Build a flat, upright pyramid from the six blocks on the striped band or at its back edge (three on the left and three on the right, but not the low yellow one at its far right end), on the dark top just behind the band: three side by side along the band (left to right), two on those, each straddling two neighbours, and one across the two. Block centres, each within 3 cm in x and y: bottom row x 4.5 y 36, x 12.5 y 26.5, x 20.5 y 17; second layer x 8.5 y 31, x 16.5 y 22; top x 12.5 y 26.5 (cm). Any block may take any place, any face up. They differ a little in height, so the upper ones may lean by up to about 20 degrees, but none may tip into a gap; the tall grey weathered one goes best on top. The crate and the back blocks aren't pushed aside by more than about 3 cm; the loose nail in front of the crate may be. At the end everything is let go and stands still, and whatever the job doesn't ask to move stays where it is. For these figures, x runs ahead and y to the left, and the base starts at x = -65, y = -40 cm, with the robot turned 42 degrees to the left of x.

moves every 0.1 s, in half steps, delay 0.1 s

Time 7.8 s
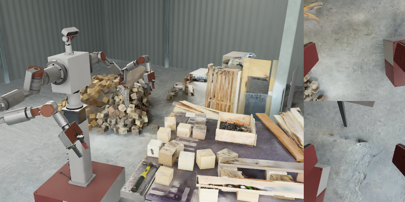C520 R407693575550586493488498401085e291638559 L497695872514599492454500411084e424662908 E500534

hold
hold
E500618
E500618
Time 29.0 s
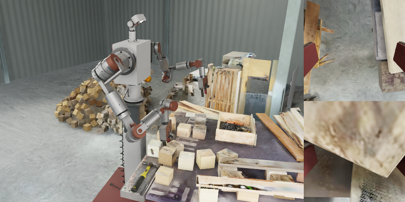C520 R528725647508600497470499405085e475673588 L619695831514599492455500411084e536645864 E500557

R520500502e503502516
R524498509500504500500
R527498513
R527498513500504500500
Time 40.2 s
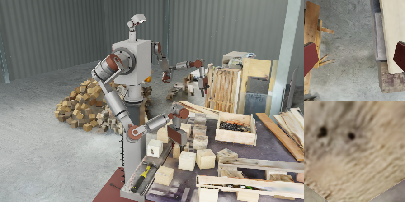C520 R544725632507600505554500416085e476670581 L620695831514599492455500411084e536645864 E500557

R530498508
R527498506
R526498504
R528498504500502500500
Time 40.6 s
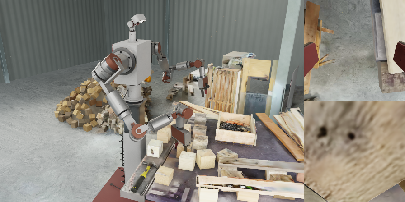C520 R549725633507600505552500415085e480669584 L620695831514599492455500411084e536645864 E500557

R530498503
R530498503
R526498504499502498500
R526498502
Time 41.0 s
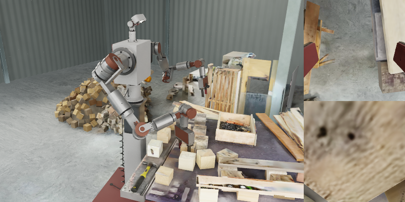C520 R555725633507600505551500414085e485667586 L620695831514599492455500411084e536645864 E500557

R527498500
R529498499
R530498501
R527498500500502500500
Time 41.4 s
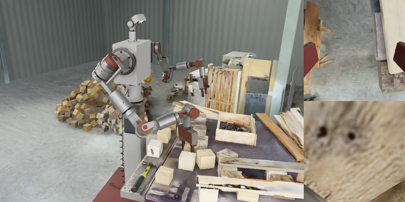C520 R561725633507600504551500414085e488666587 L620695831514599492455500411084e536645864 E500557

R527498498
R529498499
R529496497
R523496499
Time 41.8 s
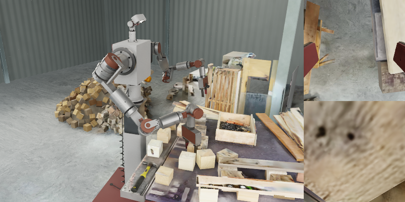C520 R566725633507600504550500413085e492664589 L620695831514599492455500411084e536645864 E500557

R516498499
R508498500
hold
R495494497
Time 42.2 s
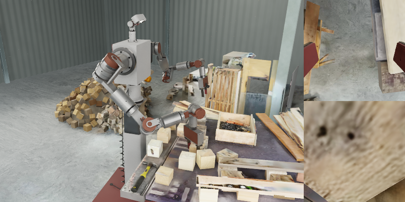C520 R569725633507600504550500413085e494662589 L620695831514599492455500411084e536645864 E500557

R489488493
R492478494
R494472495
R497470499
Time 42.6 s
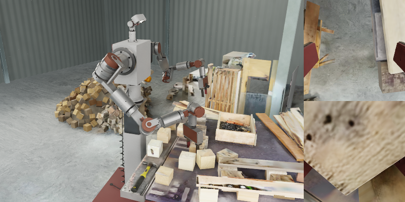C520 R567721632507600504551500414085e494662588 L620695831514599492455500411084e536645864 E500557

R499472498
R499472498
R499480498
R499478498
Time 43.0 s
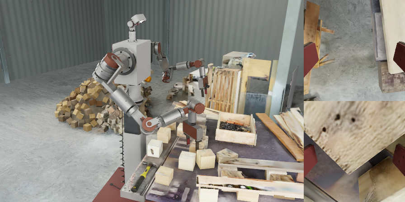C520 R567716632507600504551500414085e495661587 L620695831514599492455500411084e536645864 E500557

R497472499
R499470498
R499472498
R499470498
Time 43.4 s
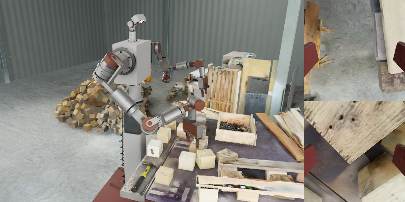C520 R567711631507600504551500414085e496660587 L620695831514599492455500411084e536645864 E500557

R499478498
R500492500
hold
hold
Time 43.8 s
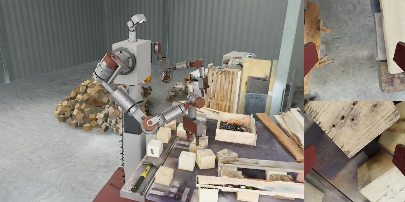C520 R567708631507600504551500414085e497659586 L620695831514599492455500411084e536645864 E500557

hold
R498498492502508499500e492502494
R488500476508524500500e474510479
R477500455516544499500e453518462
R469500434521558500500e432524450
R464498417521566502500e422522443
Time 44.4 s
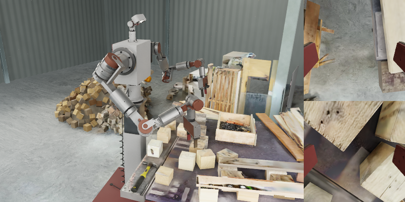C520 R564707625510599510528507404085e491662581 L619695831514599492455500411084e536645864 E500557

R460494412519568500500e419518441
R462490416515562500500e423512446
R468490428511548501500e437506459
R480494454506528500500e459502475
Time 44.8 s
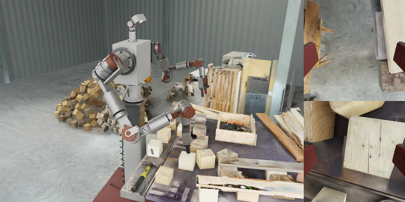C520 R556705606517597517478521405085e475665570 L619695831514599492455500411084e536645864 E500557

R490498482502510499500e482500491
R497498497
hold
hold
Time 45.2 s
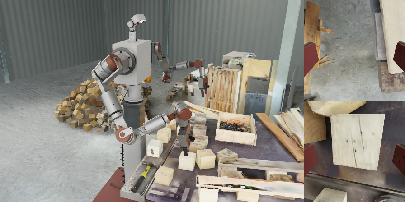C520 R555705603518597517474521406085e471665567 L620695831514599492455500411084e536645864 E500557

hold
R501512502
R501522502498500501500
R501526502
R503524503496502501500
R501522504
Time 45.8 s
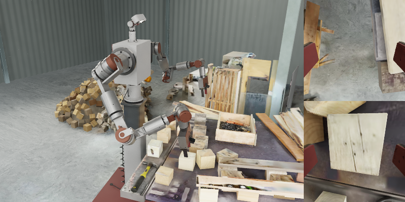C520 R555709603518597515473520406085e470666568 L620695831514599492455500411084e536645864 E500557

R501520504
R500512500
R500510500496500501500
R502512499492500502500
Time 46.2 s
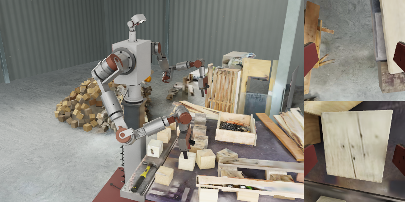C520 R555712604518597514472519406085e470667569 L620695831514599492455500411084e536645864 E500557

R503512501494500502500
R504506505496500501500
R502502508494500502500
R503500510
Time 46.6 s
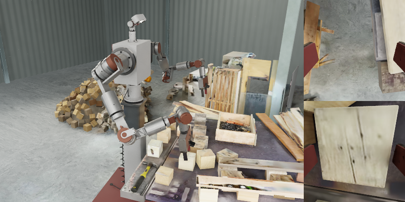C520 R555715605516598511472515405085e471667571 L620695831514599492455500411084e536645864 E500557

R503500510496500501500
R502500508
R502500508496500501500
R502500508
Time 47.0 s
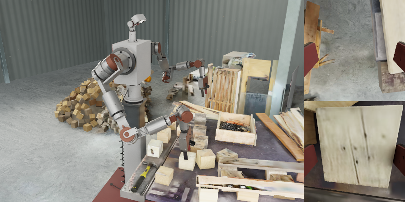C520 R556715606515598508472512405085e473667572 L620695831514599492455500411084e536645864 E500557

R502500506
R501500504494502502500
R501502504490502503500
R503502503492500502500
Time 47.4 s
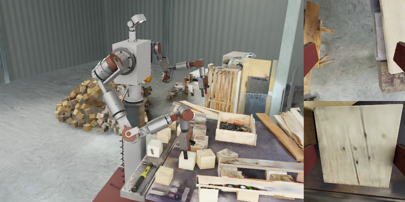C520 R556715608514599503470507405085e475667574 L620695831514599492455500411084e536645864 E500557

R503502503492500502500
R501502504492502502500
R501500504494500502500
R501502502
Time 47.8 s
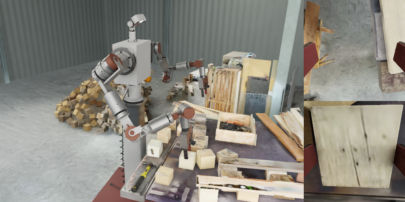C520 R557716608512599499470502405085e478667576 L620695831514599492455500411084e536645864 E500557

R503502501498500501500
R503504501
R501504502498500501500
R500504500
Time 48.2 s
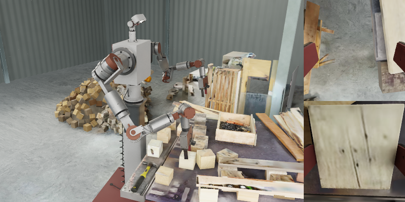C520 R557717608512599497470501405085e478667576 L620695831514599492455500411084e536645864 E500557

hold
hold
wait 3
R500506500
R501512502
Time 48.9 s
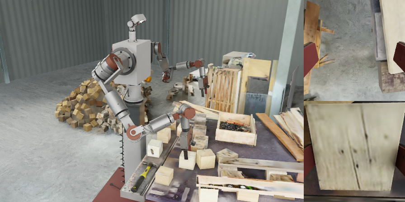C520 R557717608512599497470501405085e478667577 L620695831514599492455500411084e536645864 E500557

R500512500
R500510500
R500506500
hold
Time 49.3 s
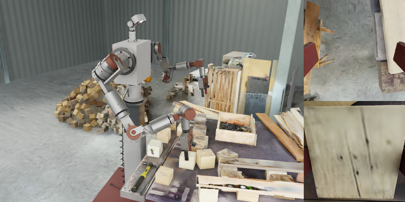C520 R558719608512599497470501405085e478667577 L620695831514599492455500411084e536645864 E500557

hold
R500500500498500501483
R500500500498500501483
R500498500500500500485
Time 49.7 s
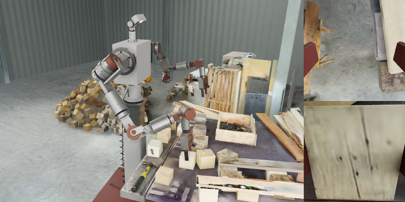C520 R558719608512599496470500405084e478667577 L620695831514599492455500411084e536645864 E500557

R500500500500500500485
R500500500500500500485
R500496500
R500494500
R500482500
R500472500
R500472500
R500484500
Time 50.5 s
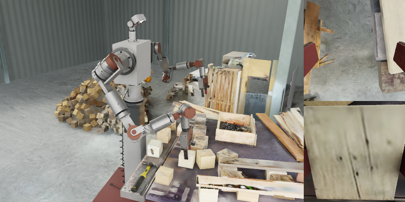C520 R557717609511599496470500405084e479667577 L620695831514599492455500411084e536645864 E500557

R500494500
hold
hold
R500484506e507496502
R495446518501492502490e523490507
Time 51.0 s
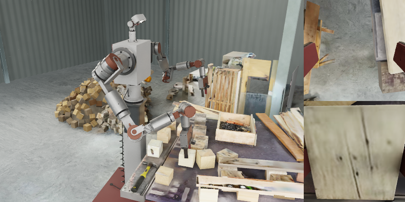C520 R556714609511599496470499405084e481666577 L620695831514599492455500411084e536645864 E500557

R490406528501484502490e541480510
R485386532498482501490e550476512
R481396525498482501490e546476513
R484432515498488501490e530482508
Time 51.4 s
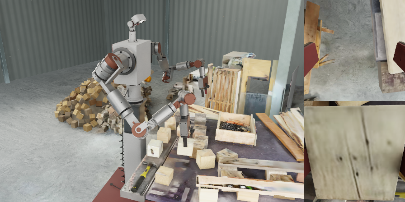C520 R553694615510599497482499402084e488663579 L620695831514599492455500411084e536645864 E500557

R494472506e513492502
R499494503
R500498500
hold
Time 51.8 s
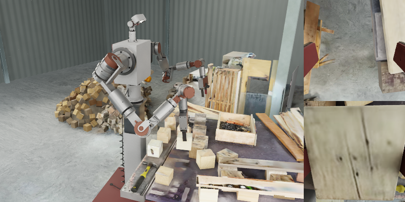C520 R552690616510599496484498401084e491661580 L620695831514599492455500411084e536645864 E500557

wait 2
R503500501e501498502
R508500506500494500490e506498506
R519500513501486502490e513496515
R529502520499480503490e522492524
R536502527499474503490e528490529
R540502534499468503490e532488536
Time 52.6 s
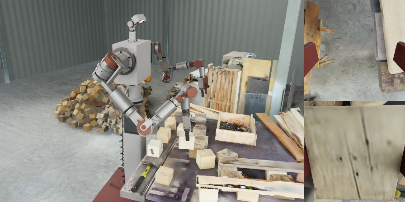C520 R557691619509600497496498400084e494660584 L620695831514599492455500411084e536645864 E500557

R545502538499464504490e536486541
R547502542497460505490e538482547
R546502546497458505490e539480551
R545504549497456505490e538478553
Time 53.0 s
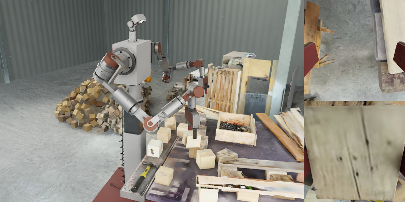C520 R567692628506600498529497404084e502657594 L620695831514599492455500411084e536645864 E500557

R543504551497452505490e538476555
R541504552495450506490e536474556
R538504553495452506490e535472558
R531504551494452508490e530470558
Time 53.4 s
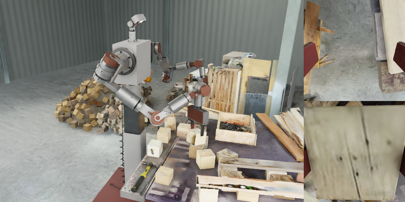C520 R574693637502600497558496419084e509652603 L620695831514599492455500411084e536645864 E500557

R526504549494452508490e527470554
R523504545495454506490e524472551
R517504543495458506490e519474547
R514504538494464508490e517474543
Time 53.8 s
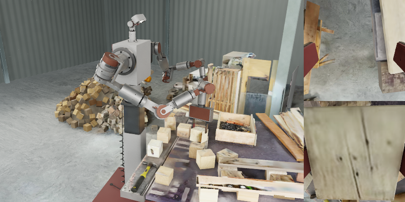C520 R579695646498600494583498444084e514647614 L620695831514599492455500411084e536645864 E500557

R510502532495468506490e514478538
R508502525497474503490e509484529
R505502517497482503490e507488521
R503500510499490503490e504490513
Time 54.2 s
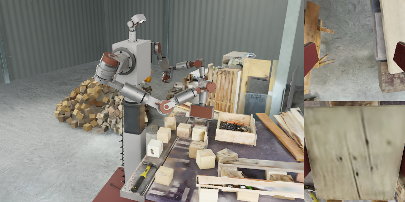C520 R581695652496599490593500464084e517643621 L620695831514599492455500411084e536645864 E500557

R501498504e502496506
hold
hold
hold
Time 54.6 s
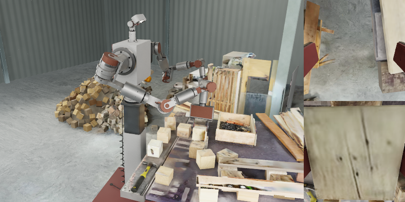C520 R581696653495599489594501466084e517642622 L620695831514599492455500411084e536645864 E500557

hold
R501510502
R503518501
R501518502
R500512500
R500510500
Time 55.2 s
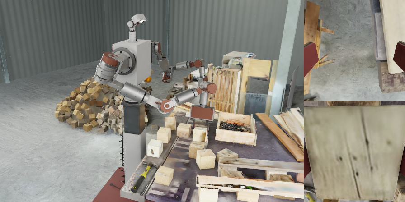C520 R582698653496599490594500466084e517643623 L620695831514599492455500411084e536645864 E500557

R500508500
R500506500
hold
hold
